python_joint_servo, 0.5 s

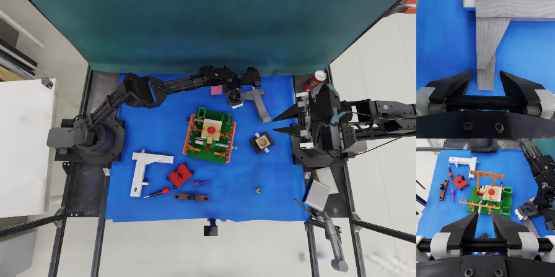R joints 0 -53 48 0 39 0, 5 -199 300, 2 82 -58, 100 -1 1, 23. L joints 22 57 -44 -6 61 7, 217 -121 21, 2 -27 -96, -96 -29 6, 50. Camera -147 15 801, 21 -2 -98, 2 -100 2
right.servo_j([0.001, -0.917, 0.829, 0.000, 0.686, 0.006])
right.gripper.move(0.023)
left.servo_j([0.379, 0.990, -0.766, -0.096, 1.071, 0.120])
left.gripper.move(0.050)

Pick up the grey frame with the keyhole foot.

right.gripper.move(0.022)
left.servo_j([0.379, 0.992, -0.769, -0.096, 1.071, 0.120])
left.gripper.move(0.000)
